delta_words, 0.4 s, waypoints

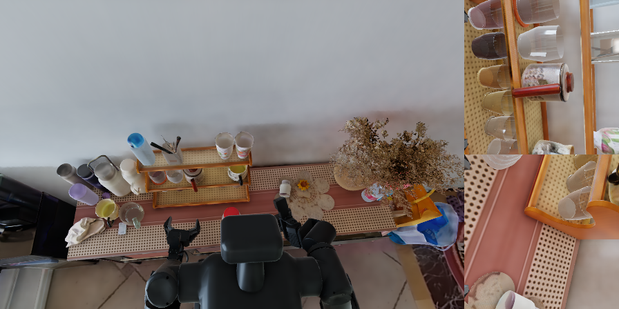R 191 1142 264, -29 79 54, 91 5 41, 107. L -191 1081 237, 8 29 95, 100 2 -9, 107. Camera 1490, 1 90 44, 100 -1 0

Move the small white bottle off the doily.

R right 44 down 5 away 52 tipnear 12 cw 13 tipright 3 close 8
